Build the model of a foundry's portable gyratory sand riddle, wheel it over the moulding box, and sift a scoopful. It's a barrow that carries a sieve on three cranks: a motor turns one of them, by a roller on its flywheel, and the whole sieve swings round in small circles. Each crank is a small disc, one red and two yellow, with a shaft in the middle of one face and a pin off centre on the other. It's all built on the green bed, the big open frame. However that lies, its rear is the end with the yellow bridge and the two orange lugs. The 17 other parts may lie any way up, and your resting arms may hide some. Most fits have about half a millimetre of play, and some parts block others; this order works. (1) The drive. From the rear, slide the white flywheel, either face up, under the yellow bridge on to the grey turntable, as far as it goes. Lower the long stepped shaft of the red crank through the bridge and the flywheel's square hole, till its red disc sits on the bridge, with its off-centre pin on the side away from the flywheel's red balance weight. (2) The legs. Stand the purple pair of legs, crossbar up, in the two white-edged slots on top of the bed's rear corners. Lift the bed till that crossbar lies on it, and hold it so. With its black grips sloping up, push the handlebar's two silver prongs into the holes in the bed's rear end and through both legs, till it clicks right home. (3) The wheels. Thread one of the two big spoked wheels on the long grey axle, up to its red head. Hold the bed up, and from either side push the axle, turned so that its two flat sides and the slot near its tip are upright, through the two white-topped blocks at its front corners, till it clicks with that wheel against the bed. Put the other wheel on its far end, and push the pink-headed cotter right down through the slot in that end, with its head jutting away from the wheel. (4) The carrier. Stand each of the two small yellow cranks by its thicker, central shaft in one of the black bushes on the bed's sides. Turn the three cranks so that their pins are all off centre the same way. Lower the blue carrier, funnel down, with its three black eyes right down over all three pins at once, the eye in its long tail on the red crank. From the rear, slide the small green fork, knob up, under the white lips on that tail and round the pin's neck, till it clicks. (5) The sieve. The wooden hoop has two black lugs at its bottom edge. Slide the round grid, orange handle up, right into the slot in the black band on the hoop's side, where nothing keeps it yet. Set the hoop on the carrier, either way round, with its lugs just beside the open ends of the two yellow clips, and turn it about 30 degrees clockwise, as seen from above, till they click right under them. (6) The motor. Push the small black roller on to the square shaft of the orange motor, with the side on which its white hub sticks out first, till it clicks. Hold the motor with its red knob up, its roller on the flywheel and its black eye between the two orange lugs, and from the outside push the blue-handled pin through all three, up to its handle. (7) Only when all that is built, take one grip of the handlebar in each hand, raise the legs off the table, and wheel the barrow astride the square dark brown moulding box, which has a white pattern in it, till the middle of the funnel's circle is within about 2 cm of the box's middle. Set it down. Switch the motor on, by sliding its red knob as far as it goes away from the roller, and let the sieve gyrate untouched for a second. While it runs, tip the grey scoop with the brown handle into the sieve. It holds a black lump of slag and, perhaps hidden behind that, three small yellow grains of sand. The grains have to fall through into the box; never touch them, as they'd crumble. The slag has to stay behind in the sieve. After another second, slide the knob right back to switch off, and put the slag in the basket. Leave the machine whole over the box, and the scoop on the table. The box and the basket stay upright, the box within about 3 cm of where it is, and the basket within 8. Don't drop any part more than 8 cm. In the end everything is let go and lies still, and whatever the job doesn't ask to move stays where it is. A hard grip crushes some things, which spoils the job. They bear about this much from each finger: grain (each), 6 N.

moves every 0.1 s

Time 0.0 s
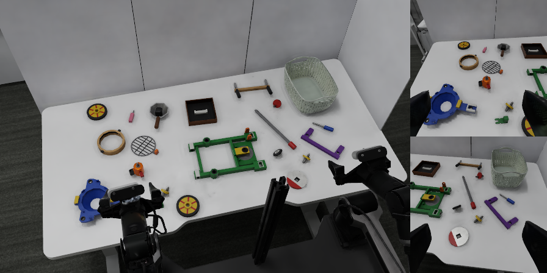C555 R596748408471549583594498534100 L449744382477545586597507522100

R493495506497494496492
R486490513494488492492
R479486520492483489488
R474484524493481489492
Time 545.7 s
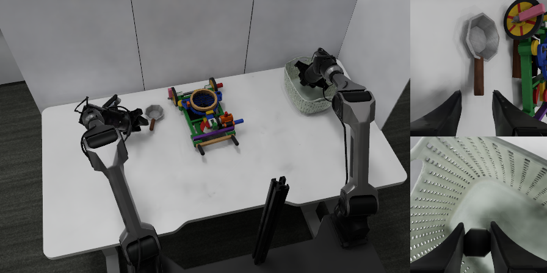C555 R594798526497587550575535444026 L445798474560571537572432513032

hold
hold
hold
R500500500500501500521
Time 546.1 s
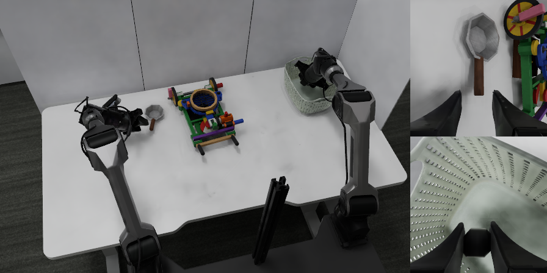C555 R594798527497587550575535444027 L445798474560571537572432513032

R500500500500501500521
R500500500500500500516
hold
hold
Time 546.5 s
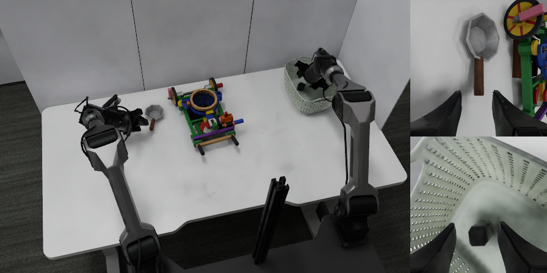C555 R594798527497587550575535444045 L445798474560571537572432513032

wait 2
R500489493
R500478486
R501468481
R501461479
R500459480
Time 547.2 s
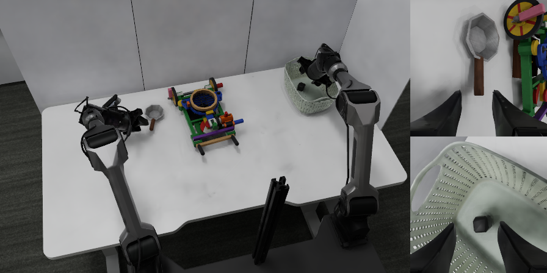C555 R595788523497586552575536445045 L445798474560571537572432513032

R500459482
R500455486497500499500
R499449491
R499461494
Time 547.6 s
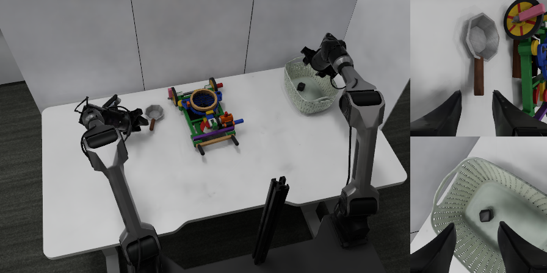C555 R595774521497586551575536444045 L445798474560571537572432513032

R500478494
R499492494
R499498494
R499498495
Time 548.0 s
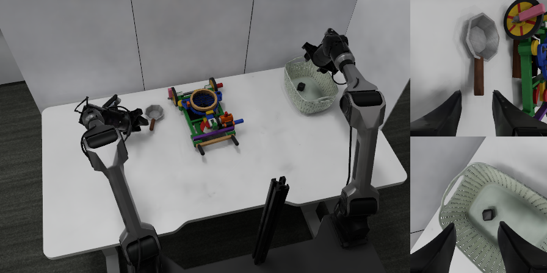C555 R595771521497586551575535444045 L445798474560571537572432513032

R499497495
R499497496
R499497497
R499498498
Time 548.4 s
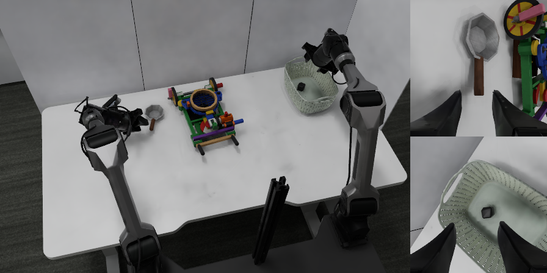C555 R595770520497587550575535444045 L445798474560571537572432513032

hold
hold
R501502499
hold
hold
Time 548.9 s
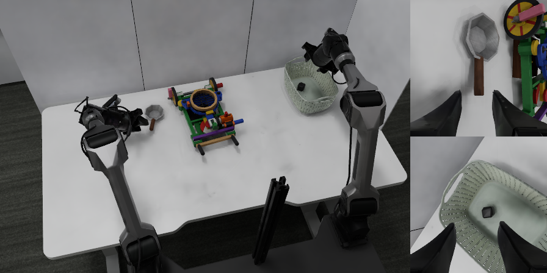C555 R595770520497587550575535444045 L445798474560571537572432513032

hold
hold
hold
hold
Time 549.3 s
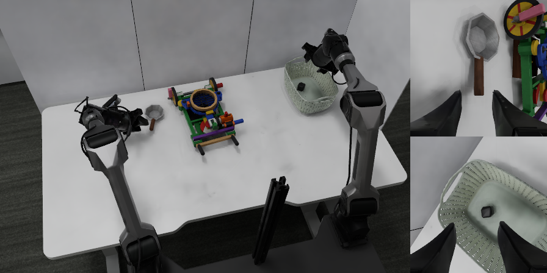C555 R595770519497587549575535443045 L445798474560571537572432513032

hold
hold
hold
hold
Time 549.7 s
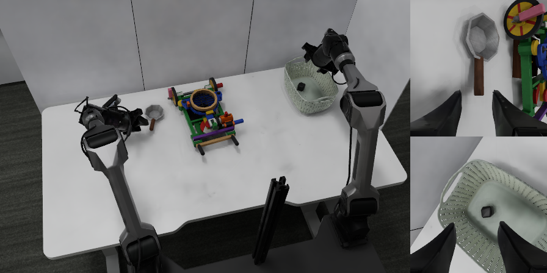C555 R595770519497587549575535443045 L445798474560571537572432513032

hold
hold
hold
hold
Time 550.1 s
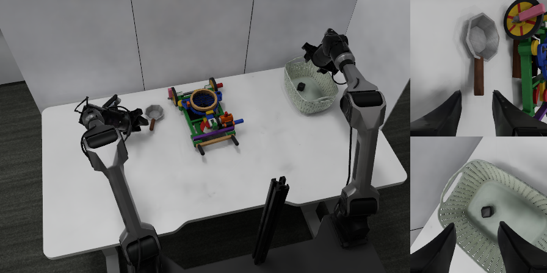C555 R595770519497587549575535443045 L445798474560571537572432513032

done
